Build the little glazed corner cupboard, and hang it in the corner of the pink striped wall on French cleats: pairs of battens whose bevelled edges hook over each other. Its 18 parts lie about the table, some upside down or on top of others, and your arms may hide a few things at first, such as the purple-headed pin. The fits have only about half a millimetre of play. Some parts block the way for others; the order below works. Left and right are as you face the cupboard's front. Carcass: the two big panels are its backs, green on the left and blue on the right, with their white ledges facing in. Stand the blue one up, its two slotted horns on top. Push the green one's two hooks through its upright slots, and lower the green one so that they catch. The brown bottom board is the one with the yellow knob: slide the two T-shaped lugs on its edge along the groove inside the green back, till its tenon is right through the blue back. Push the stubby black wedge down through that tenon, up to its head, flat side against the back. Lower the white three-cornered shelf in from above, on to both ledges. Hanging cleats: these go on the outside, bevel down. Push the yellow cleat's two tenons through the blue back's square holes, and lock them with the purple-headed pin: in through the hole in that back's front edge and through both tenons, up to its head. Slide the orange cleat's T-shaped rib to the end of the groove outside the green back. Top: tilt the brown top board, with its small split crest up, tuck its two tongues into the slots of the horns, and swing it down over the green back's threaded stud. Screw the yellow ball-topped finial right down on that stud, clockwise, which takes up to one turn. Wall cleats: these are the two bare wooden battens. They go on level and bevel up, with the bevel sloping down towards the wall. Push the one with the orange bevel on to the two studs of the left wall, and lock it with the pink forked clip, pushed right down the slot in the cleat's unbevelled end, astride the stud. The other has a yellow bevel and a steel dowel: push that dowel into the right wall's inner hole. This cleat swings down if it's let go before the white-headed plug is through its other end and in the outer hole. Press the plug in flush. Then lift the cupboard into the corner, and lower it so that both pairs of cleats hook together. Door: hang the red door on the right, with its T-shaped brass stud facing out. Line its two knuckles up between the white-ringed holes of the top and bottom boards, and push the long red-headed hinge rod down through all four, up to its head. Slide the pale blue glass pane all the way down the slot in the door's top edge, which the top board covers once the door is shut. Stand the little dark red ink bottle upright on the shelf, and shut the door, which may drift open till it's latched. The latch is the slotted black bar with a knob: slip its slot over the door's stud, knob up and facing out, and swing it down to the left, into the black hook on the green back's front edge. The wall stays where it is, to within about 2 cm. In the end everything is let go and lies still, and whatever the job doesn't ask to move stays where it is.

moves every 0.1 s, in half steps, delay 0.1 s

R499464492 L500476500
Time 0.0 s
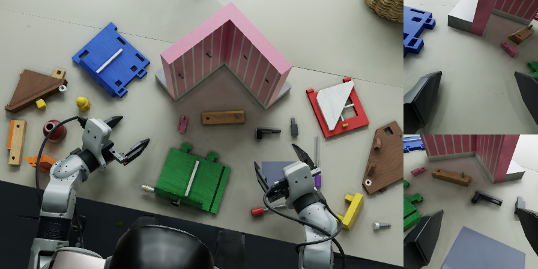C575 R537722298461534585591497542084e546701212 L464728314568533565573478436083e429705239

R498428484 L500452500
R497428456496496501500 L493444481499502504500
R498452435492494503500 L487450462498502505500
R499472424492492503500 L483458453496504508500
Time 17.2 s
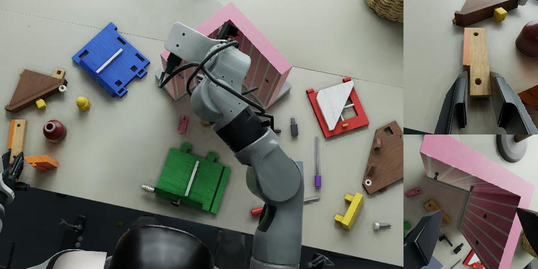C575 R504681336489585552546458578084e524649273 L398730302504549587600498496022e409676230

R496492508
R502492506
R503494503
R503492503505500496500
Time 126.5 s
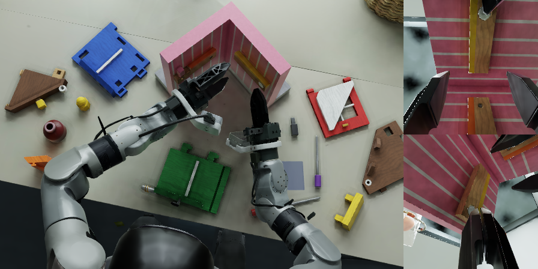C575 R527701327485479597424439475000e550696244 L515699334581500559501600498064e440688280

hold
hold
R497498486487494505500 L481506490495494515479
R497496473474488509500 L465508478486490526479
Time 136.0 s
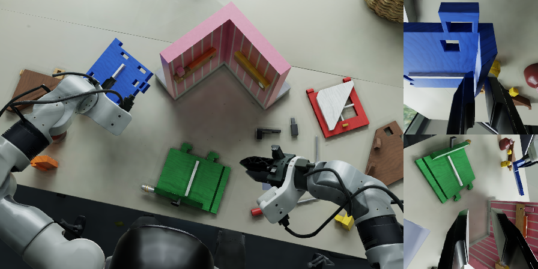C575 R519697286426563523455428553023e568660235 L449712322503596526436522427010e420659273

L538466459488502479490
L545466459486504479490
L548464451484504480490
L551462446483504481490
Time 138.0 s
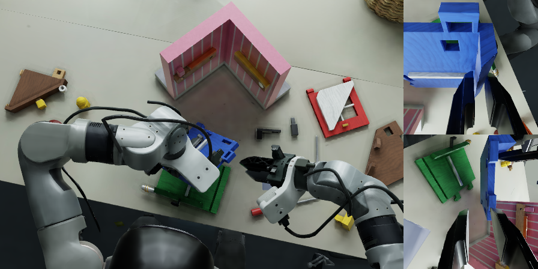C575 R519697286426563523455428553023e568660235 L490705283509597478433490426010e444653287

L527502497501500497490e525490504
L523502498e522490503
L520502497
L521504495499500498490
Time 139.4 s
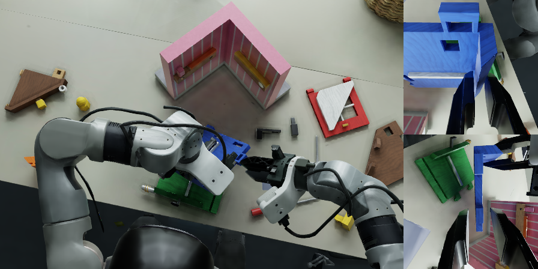C575 R519697286426563523455428553023e568660235 L496706282509597479434490426010e450653288

hold
hold
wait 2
R486510503
R477518506
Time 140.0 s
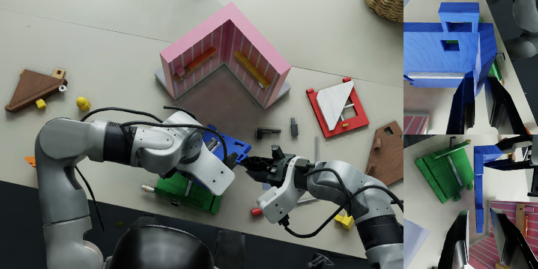C575 R519698286426563523455428553023e568661235 L496706282510597479434491426010e450653288

R477520506
R483516506
R485514505502500499500
R486514503
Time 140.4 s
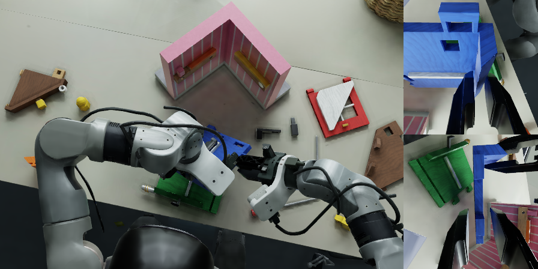C575 R515700287425563523455428553023e568663237 L496706282510597479434490426010e450653288

R486512503
R488512502
R490508501
R492508503
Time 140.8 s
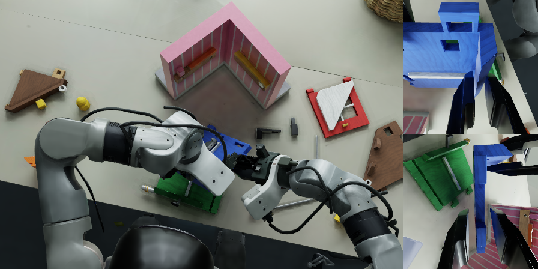C575 R513703288425562523455427552023e568664238 L496706282510597479434490426010e450653288

R490508501
R490506501
R496504499
hold
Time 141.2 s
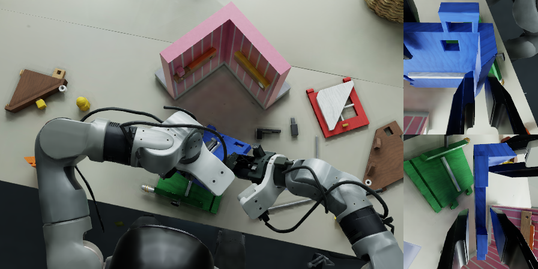C575 R511703289425562523455427552023e567665239 L496706282510597479434490426010e450653288

hold
hold
R497500499500498500477
R497500499500498500477
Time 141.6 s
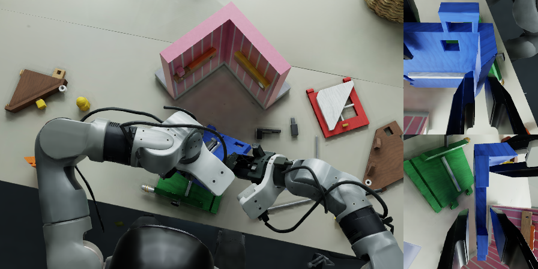C575 R511703289425562523456427552011e567665239 L496706282509597479433490426010e450653288

R499502498499498498489
R503502501500500500491
R503502501500500500491
R500500500500500500491
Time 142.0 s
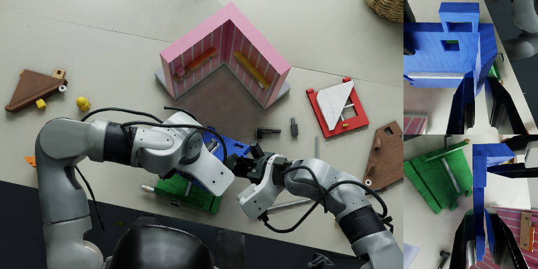C575 R511704288425562523455427552010e567665239 L496706282509597478434489426010e450653288

hold
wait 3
L501498502500500500536
L501498502500500500536
L498500501499500503528
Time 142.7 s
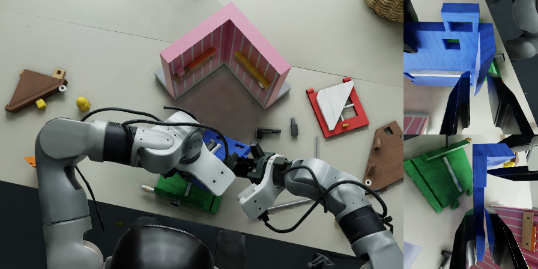C575 R512704288426563522454428553010e567665239 L497706282510597479434491426036e450653288

R498494501 L497502497499500503508
R498494501 L497502497
R498496501 L497502497
hold
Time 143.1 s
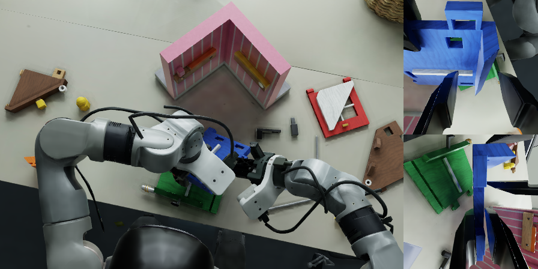C575 R511704288425563522455428552010e567665239 L496706282510597479434490426044e450653288

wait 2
L497482503
L494464506
L493448511
L495444510
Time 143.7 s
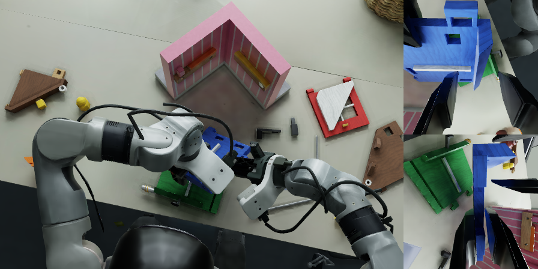C575 R511704288425562523455427552010e567665239 L495702283508597479434490426044e449651287

L500462506
L501482504
L503496501
L503496501
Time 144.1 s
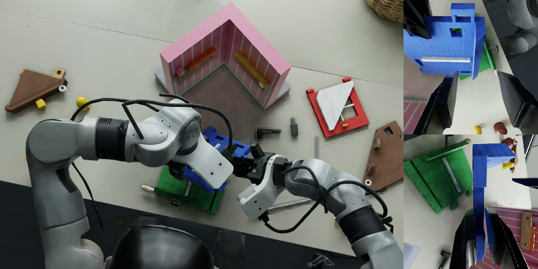C575 R511704288425563523455427552010e567665239 L495697284508597479434490426044e449648286

L503498503
L503498503
L501498502
hold
hold
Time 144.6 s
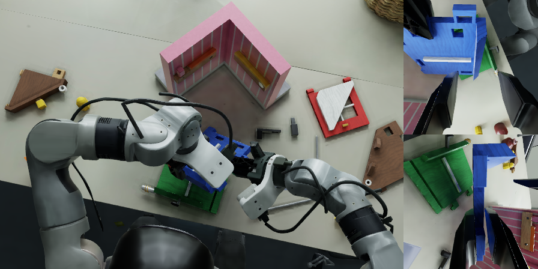C575 R511704288425563523455427552010e567665239 L495697284509597479434490426044e448648286

hold
hold
R530496500 L488518496497492491500
R559494500500502500491 L478534493493484479500
R555494500 L482528491494486483500
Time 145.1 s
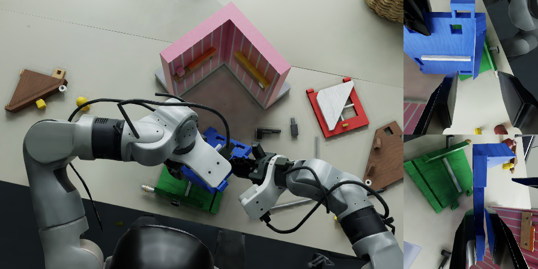C575 R515703288425562523455427552010e567665238 L493700284515596477437492422044e445650286

R558492503500504500491 L488524489494490483500
R563488505500504500491 L488524491496490482500
R577488509500508500491 L481530490493488481500
R577482519497520499491 L482532485494488477500
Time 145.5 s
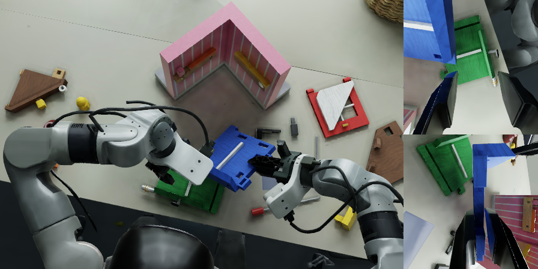C575 R524702289426563524456428553010e568663237 L490704283525594475443494418044e436655284

R573476532497530499491 L478536486491484474500
R554480527496526499491 L485526488493488479500
R542484530496530499491 L486526486495490479500
R537484532496536499491 L484534484493488475500
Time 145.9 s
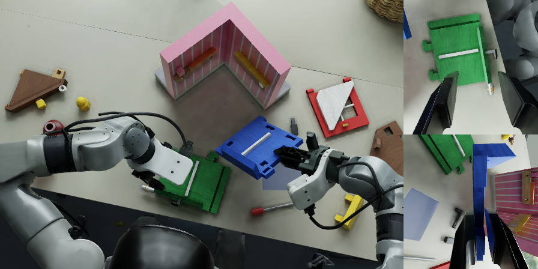C575 R535699293430563534464429560010e568662236 L486710282539588474451497413044e426661279

R526488525496530499491 L485526486493490481500
R524488519496526501491 L492522488497492480500
R528490518496526499491 L490522491495492480500
R532488518497528499491 L483528489493488481500
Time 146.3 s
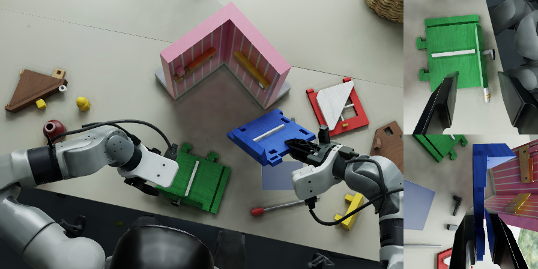C575 R541697298439565545477431568010e568659234 L482716279553581474460498409044e419663272

R521492512497520499491 L493518492497494486500
R511496507500510500491 L493516492496496489500
R505498502 L491516493497496491500
R503498503 L489518493495494491500
